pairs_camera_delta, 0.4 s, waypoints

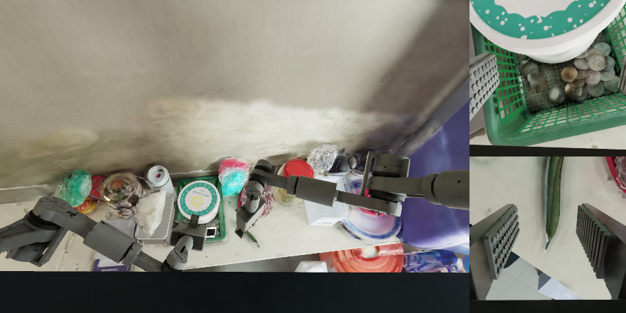R 49 271 846, 0 58 81, 68 -60 43, 43. L -141 249 830, -3 5 100, 98 18 2, 81. Base. Head 0 54. Camera 943, 1 -58 -82

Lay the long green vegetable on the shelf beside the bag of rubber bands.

done
